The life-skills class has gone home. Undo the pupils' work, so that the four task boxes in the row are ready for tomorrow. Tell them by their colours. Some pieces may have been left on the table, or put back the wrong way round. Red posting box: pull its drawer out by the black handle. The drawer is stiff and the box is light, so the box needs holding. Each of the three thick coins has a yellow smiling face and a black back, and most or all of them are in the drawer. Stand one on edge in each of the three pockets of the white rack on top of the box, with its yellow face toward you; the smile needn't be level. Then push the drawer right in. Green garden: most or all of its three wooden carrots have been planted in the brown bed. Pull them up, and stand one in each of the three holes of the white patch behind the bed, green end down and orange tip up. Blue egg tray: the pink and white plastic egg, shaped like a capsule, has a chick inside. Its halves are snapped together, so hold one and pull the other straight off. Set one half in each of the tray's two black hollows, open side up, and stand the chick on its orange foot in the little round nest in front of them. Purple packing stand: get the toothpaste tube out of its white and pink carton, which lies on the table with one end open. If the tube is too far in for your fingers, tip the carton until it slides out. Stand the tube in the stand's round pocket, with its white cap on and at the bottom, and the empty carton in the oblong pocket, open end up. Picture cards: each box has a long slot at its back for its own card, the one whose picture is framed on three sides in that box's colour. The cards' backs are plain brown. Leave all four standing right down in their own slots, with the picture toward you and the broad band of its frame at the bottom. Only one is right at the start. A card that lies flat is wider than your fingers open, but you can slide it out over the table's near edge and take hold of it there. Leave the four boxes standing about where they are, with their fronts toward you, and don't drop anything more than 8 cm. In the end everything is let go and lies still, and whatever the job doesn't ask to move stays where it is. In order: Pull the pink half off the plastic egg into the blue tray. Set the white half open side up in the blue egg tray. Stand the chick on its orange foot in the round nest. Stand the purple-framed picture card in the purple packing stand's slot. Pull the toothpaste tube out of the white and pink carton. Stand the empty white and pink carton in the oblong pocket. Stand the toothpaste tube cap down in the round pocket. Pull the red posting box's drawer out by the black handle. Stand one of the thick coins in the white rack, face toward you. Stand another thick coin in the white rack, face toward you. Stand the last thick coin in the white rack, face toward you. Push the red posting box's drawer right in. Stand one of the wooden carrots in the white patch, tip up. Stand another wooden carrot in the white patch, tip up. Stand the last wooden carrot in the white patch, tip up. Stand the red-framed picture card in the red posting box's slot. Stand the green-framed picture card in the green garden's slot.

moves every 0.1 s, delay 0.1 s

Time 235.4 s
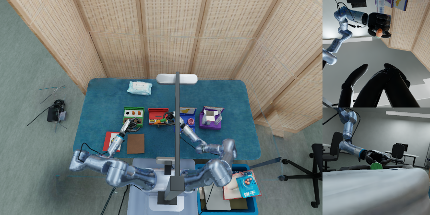C562 R506786378406474478481485597020e596755317 L466790371593465511489499599030e398739303

R525494492497503515490 L529498505498502485500
R526498493498503513490 L538496505497504482505
R518499493499502509490 L536495506497504482505
R509499496499501504490 L522497504499503490500
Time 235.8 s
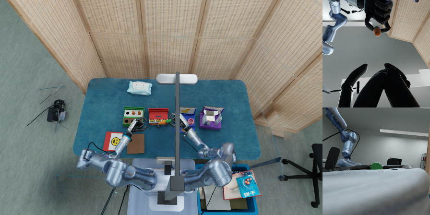C562 R514784376411458481486485598020e596758314 L476789373584447510492506600032e403746306

R503500498 L519499503500502493500
L520499504499501492500
L523498502499502492500
L517498503499501493500
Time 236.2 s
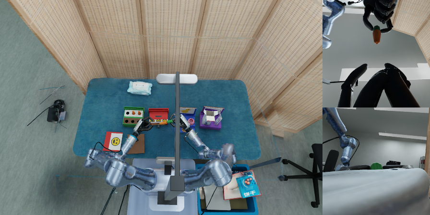C562 R515784375412456482487485598020e596759313 L486789374576436508497509600033e409752309

L510499503500500496500
L508499502
L508499502
L509499501500500499500
